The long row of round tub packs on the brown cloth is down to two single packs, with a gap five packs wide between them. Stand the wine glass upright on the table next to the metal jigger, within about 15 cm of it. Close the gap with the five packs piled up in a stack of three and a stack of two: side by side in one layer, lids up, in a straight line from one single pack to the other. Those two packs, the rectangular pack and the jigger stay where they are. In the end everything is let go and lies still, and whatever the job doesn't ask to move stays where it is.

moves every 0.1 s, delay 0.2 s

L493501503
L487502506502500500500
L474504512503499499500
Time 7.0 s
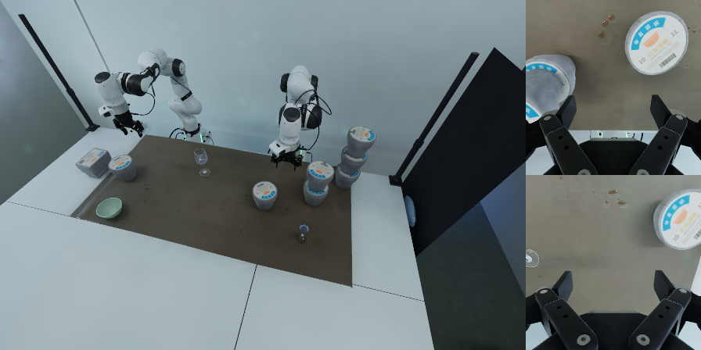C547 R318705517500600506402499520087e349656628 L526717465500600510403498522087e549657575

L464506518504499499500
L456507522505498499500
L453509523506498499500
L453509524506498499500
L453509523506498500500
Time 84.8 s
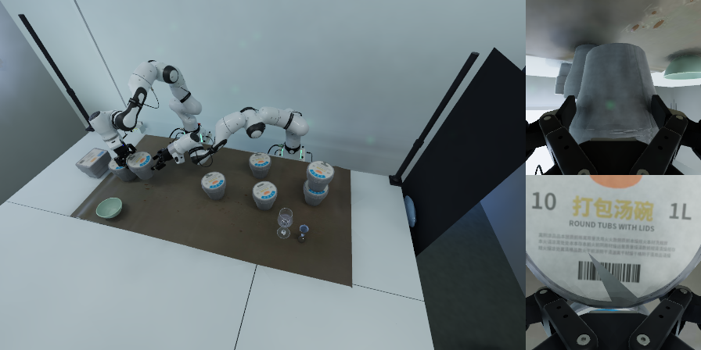C547 R298758514521598495482498402088e341659618 L322760516414548483520502402088e480717566

R515529502500500496500 L495527490496499505500
R515526501500499496500 L495524490496499505500
R515524501500499495500 L496522489496498505500
R515522501500499495500 L496520489496498505500
R515520501500500495500 L496518489496498505500
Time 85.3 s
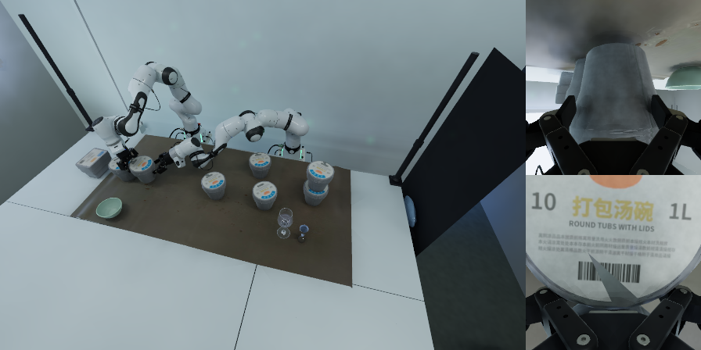C547 R297767514520598495482498402088e340661615 L321768516414548484520502402088e479723566

R515518502500500495500 L496516490496499505500
R513514502500500496500 L499513490496499505500
R512511502500500496500 L501510491496499505500
R510509502500500496500 L505508490496499504500
R507508501500500496500 L508507489496498504500
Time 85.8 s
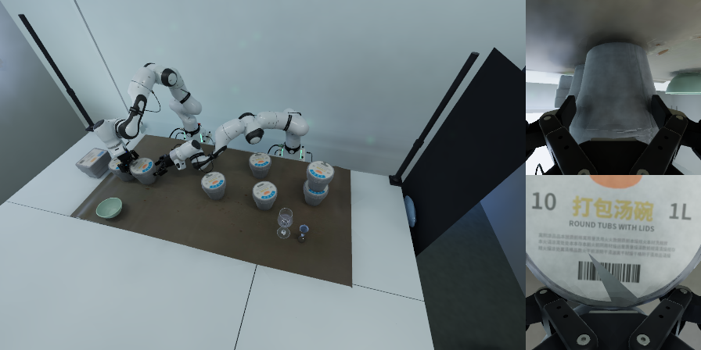C547 R297771514521598495482498402088e340662613 L320772516413547484520503402088e478727567

R507508501500500496500 L509508489496498503500
R507508501500500496500 L509510490496498502500
R507508501501500496500 L509511490496499501500
R506508501501500496500 L509510489496499500500
R506507501500500496500 L508510489496499500500
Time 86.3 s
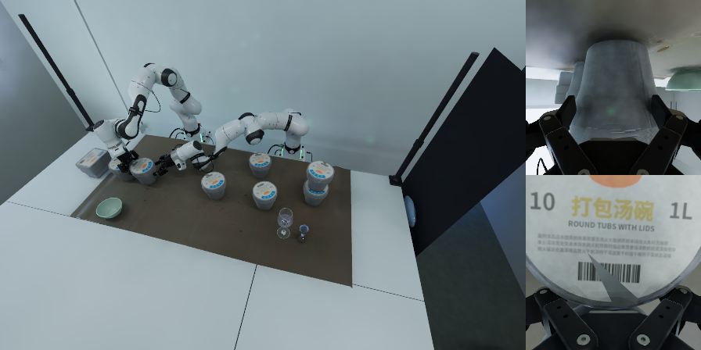C547 R296771514521598494482498402088e339662613 L321772517412545483520503402088e478727566

R506506501500500496500 L508510489497498500500
R505506502 L507509490
R504504503 L506507492
R502501503 L504505494
R500499503 L503503496
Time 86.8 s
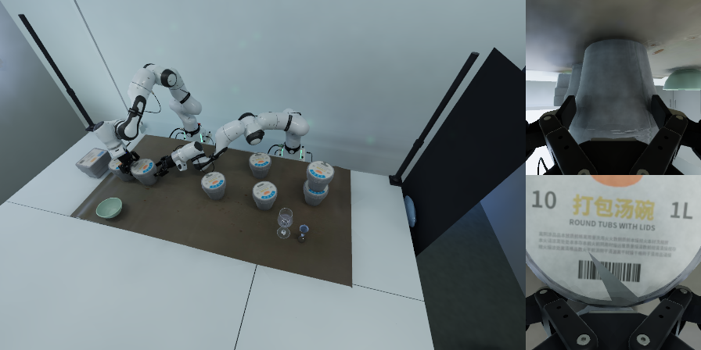C547 R298773514524597494482499402088e339662612 L322773515412544482521500402088e479727565

R499499503 L502503497
R499499502 L501502498
R498499502 L501502499
R498499502 L501502499
R498499501 L501502499
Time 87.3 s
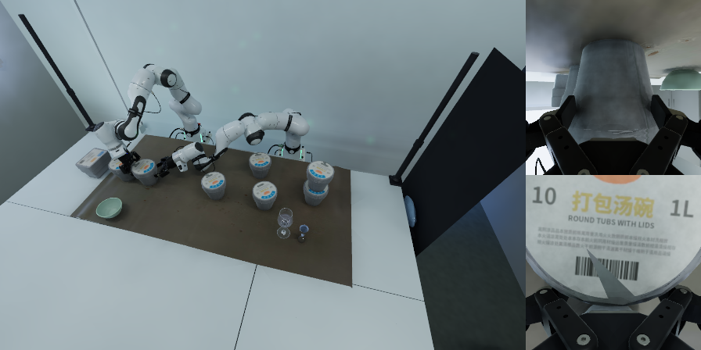C547 R298773514525597495482499402088e339662612 L323774514412544481521500402088e479727565

R499499501
R499499501
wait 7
R498498501 L503499500
R496497501 L505498500
R494494501 L510495500
R492492500 L514492501
R492487501 L514486503
R491482501 L513482504
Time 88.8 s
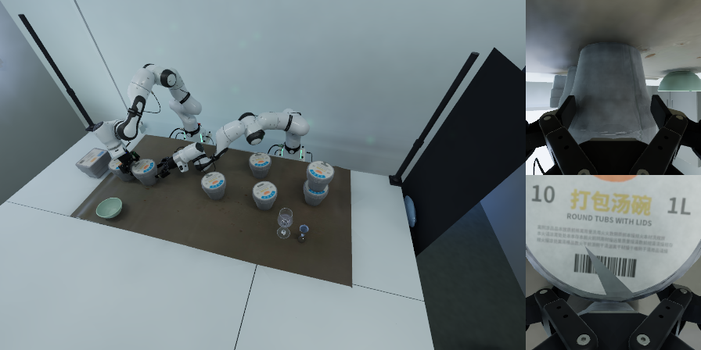C547 R297773514525597494482499402088e339662612 L324774513412544480522500402088e480725564

R492475501 L511474504
R491469502 L510469504
R492462503 L509463504
R493458504 L508459504
R506463504502500504500 L517464500501501495500
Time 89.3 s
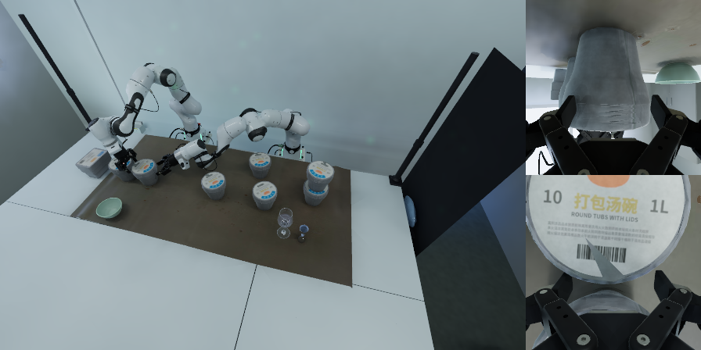C547 R295765513526596493482498402088e339662614 L328766513412543480522500402088e483715561

R519469503503500505500 L526470497502502490500
R533481503503500506500 L535481494504502486500
R544489502503500506500 L541487493505502483500
R549497503503500506500 L545492494505501483500
R550501505503500507500 L546496496505501483500
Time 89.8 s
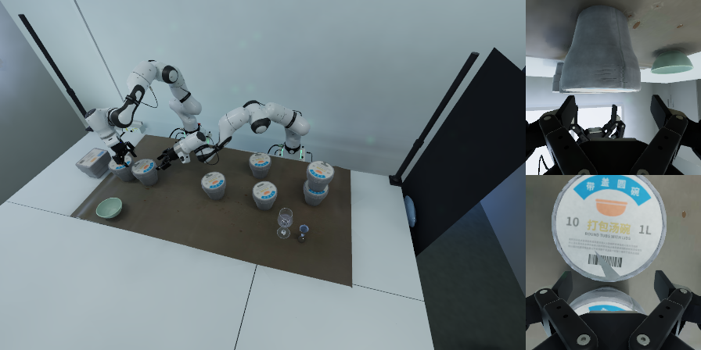C547 R300752513525597494484498401088e341659619 L334754511415549482520499402088e488701562

R548503507502501507500 L547499500504502484500
R546504507501502506500 L547501504504503485500
R546504509500502505500 L549502506504504487500
R545504509500502505500 L550502507503504488500
R545504510500503505500 L552501507503505489500e530466511
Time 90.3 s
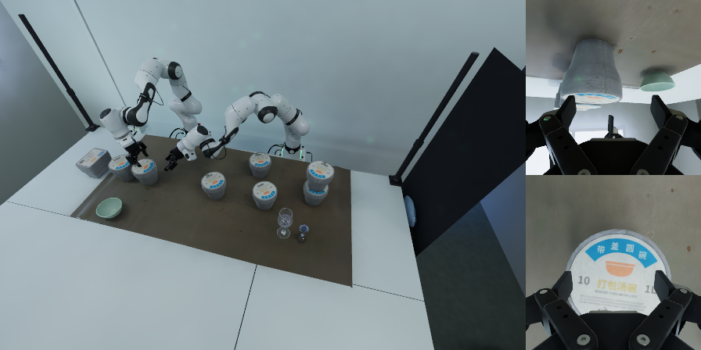C547 R319751512522598497486500401088e346657623 L350752506426565486518499402088e498686564

R545504510500503504500 L552500509502506489500
R544504510499503504500 L552499511501507490500
R544504510499503504500 L551498512501507491500
R543504510499503503500 L551499512501507491500
R544504510499503503500 L551499512501507492500
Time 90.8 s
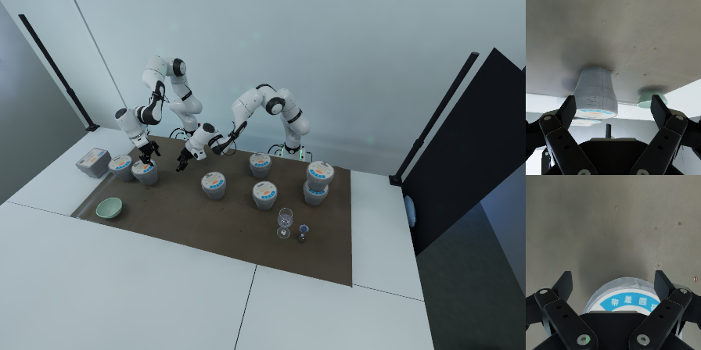C547 R337752514521598498485501401088e350655629 L368753505434574491514500401088e508675567

R543504510499503503500 L550498512501508492500
R544504509498503502500 L550498512501508493500
R544503509498504502500 L549497513501508493500
R544503509498504501500 L548497513500508493500
R545503509498504501500 L547496514500508494500
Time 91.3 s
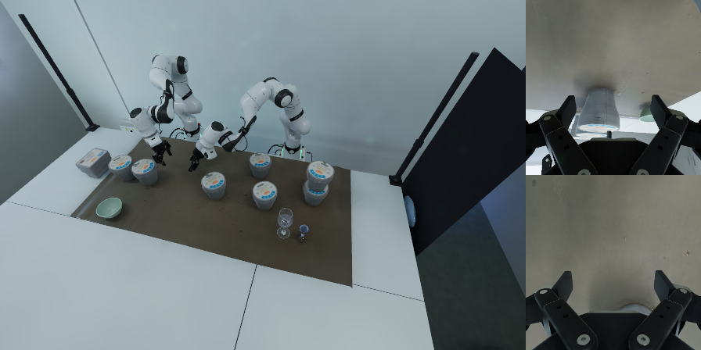C547 R354752516520598498484501401088e353654633 L388753506441581495507500400088e518667571

R545503509498504500500 L547496514500508494500
R546503509498504499500 L547496514500508494500
R546503509498504499500 L547496513500508494500
R546502508498505499500 L547495512500508495500
R547502508498505498500 L547495512500508495500
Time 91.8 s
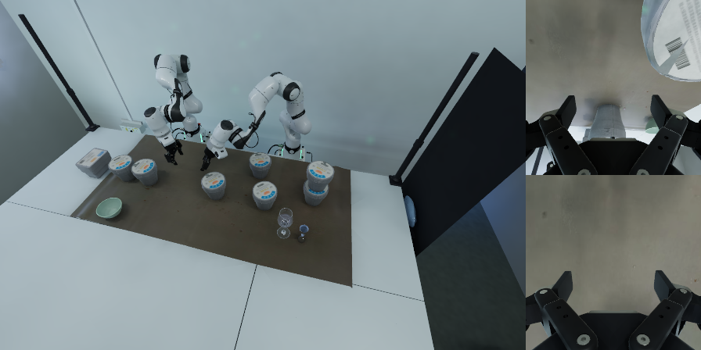C547 R371753518519598497483501401088e356654635 L406754507448585499500499400088e528661576

R547502508498505498500 L547495511500508495500
R547502509498504498500 L546495511500508495500
R546502509498504498500 L546495511500508495500
R546502509498505498500 L546495511499508496500
R546502509498505498500 L546495510499508496500
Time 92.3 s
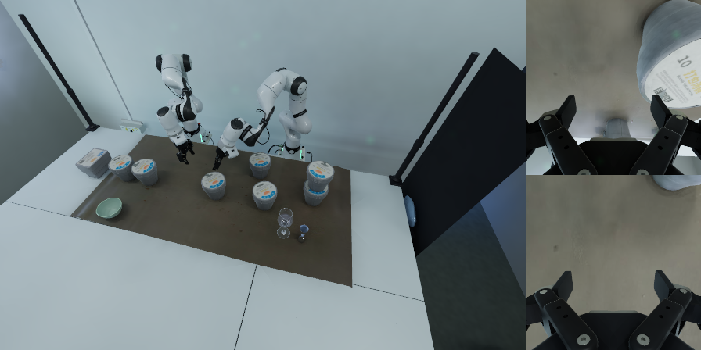C547 R388754521520598497481501402088e358654637 L425754509454589503493500400088e537657583

R546503509498505498500 L547495510499508496500
R547503508498504498500 L547494510499508496500
R547503508498504497500 L547494510498508495500
R548504507499504497500 L547495509498508495500
R548505506499505497500 L548495509498508495500
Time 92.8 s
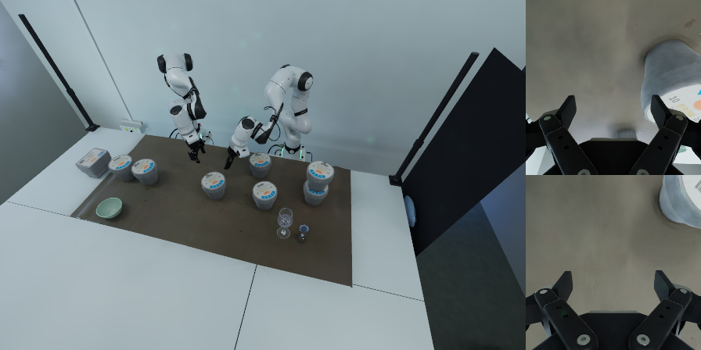C547 R404754523522598495479500402088e360654637 L443755511458590507486501401088e546655590

R548506505499505497500 L549496507497508495500
R549507504499504496500 L550496507497508495500
R550508503499504496500 L550496507497508495500
R551509502500504496500 L550496507497507495500
R552509501500504496500 L550496506497507495500
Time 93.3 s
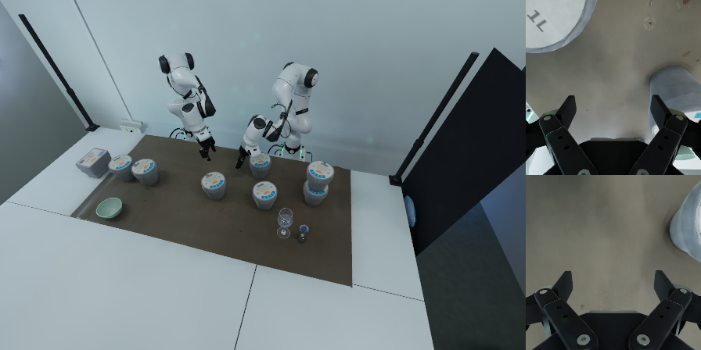C547 R420754527523597493477499403088e362654638 L460755513461592509480501402088e553654597

R554508500500504496500 L551496506497507496500
R555507499500504495500 L551495506497507496500
R555507498500504495500 L551495506497507497500e516505529
R554507498500503496500 L551495506497506497500e515506530
R554507498500503496500 L551496506497506497500
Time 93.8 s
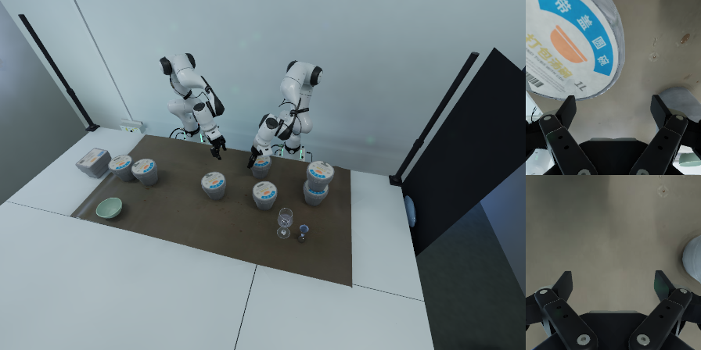C547 R437755531526596492475499403088e364655635 L478757515464593511475501403088e561655605

R554507498499503496500 L551496506497506497500
R553507498499503496500 L550496506498506497500
R540507496499503497500 L536495505498505497500
R537507496499502498500 L533495504498504498500
R533506495499502498500 L530495503498504498500
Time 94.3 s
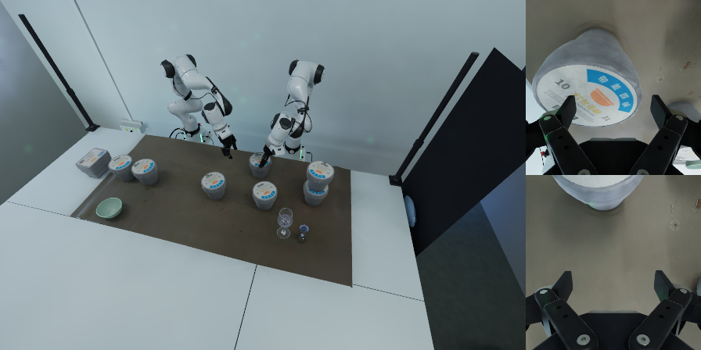C547 R454755533531595491473499404088e367656631 L496758518464592512471501404088e565657613

R533506496499502498500 L531495502498504498500
R529506496499502498500 L526495501498504497500
R527506495499502498500 L523494500498503497500
R524506495499502498500 L520494500498503497500
R523506495499502498500 L519494500498503497500
